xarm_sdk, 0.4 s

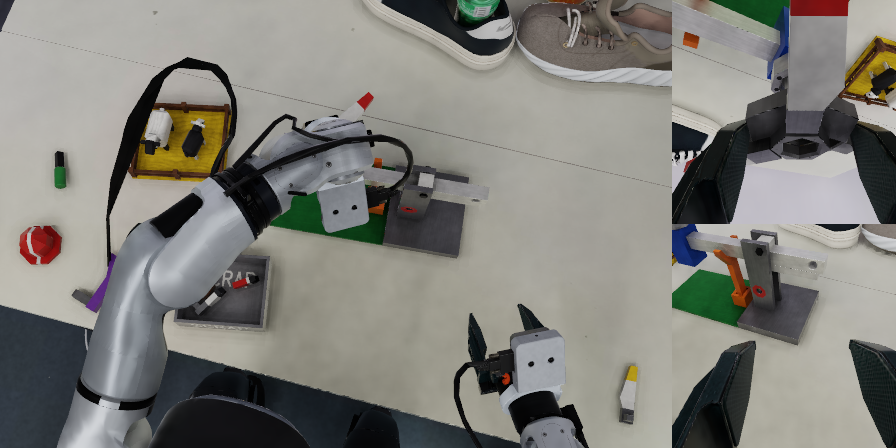R 256 -201 153, 82 43 -38, 45 -89 -2, 54. L 385 48 188, 33 24 -91, -52 85 4, 56. Camera 79 -60 947, 28 8 -96, 27 -96 0
right.set_servo_cartesian([255.7, -201.0, 152.6, -177.3, -67.9, 24.5])
right.set_gripper_position(557)
left.set_servo_cartesian([385.2, 48.1, 187.9, 177.6, 23.8, -149.5])
left.set_gripper_position(580)

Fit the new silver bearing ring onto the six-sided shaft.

right.set_servo_cartesian([249.6, -220.8, 151.6, -177.7, -68.4, 24.8])
right.set_gripper_position(562)
left.set_servo_cartesian([388.0, 52.3, 193.2, 178.4, 24.7, -148.5])
left.set_gripper_position(469)
